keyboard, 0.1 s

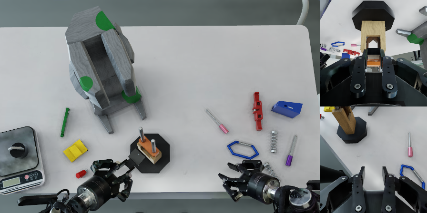R 200 1076 107, -55 74 38, 67 12 73, 40. L -94 1024 114, 53 65 54, -72 0 70, 26. Camera 1183, 0 96 28, 100 0 0

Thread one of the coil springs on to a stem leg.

R> d25 f5 s5 k3 e2 l4 L> a1 x26
